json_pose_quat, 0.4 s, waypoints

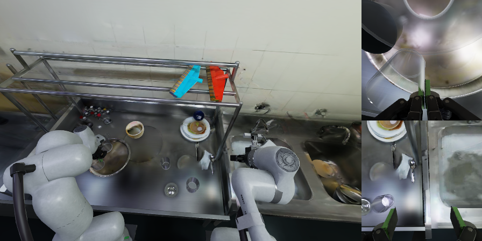R 348 -351 398, 48 1 -88, 1 -100 0, 87. L 443 558 76, -6 2 -100, 30 -95 -3, 4. Camera -40 -49 1096, 67 3 -74, 6 -100 2
{"right": {"position": [0.348, -0.351, 0.398], "rotation": [0.003, -0.969, -0.003, -0.247], "gripper": 0.087}, "left": {"position": [0.443, 0.558, 0.076], "rotation": [0.013, -0.988, -0.150, 0.027], "gripper": 0.004}}

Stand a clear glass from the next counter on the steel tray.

{"right": {"gripper": 0.088}, "left": {"position": [0.448, 0.557, 0.074], "rotation": [0.015, -0.989, -0.149, 0.018], "gripper": 0.000}}
